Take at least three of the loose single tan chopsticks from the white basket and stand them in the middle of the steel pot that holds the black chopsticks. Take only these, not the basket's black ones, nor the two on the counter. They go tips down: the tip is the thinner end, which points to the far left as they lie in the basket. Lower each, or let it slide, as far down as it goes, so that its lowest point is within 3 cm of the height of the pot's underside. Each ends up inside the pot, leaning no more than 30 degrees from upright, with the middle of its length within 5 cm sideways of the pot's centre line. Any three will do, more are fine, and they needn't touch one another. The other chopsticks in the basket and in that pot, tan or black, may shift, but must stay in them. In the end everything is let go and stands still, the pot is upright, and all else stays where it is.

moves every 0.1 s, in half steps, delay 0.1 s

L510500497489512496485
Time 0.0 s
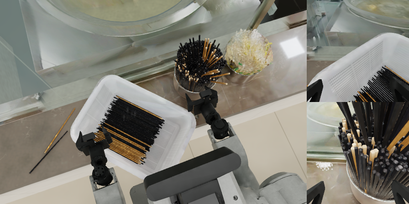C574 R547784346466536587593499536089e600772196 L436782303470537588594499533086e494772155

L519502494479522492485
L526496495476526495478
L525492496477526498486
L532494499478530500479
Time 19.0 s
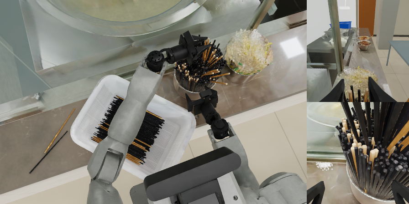C574 R547784346466536587593499536089e600772196 L554730377593501538538500407032e461759260

hold
hold
hold
hold
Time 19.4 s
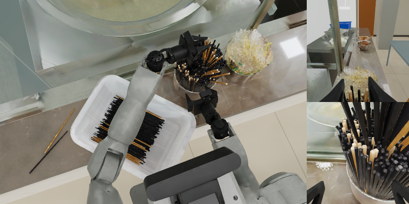C574 R547784346466536587593499536089e600772196 L554730377593501538538500407032e461759260

hold
hold
hold
hold
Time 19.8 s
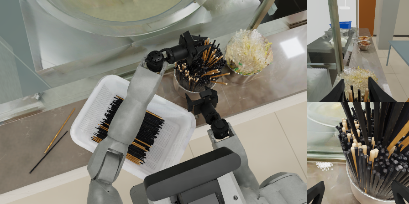C574 R547784346466536587593499536089e600772196 L554730377593501538538500407032e461759260

hold
hold
hold
hold
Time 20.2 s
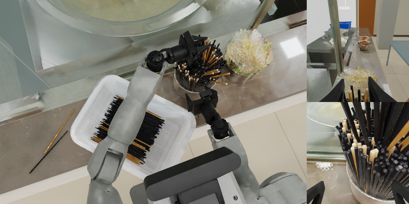C574 R547784346466536587593499536089e600772196 L554730377593501538538500407032e461759260

done
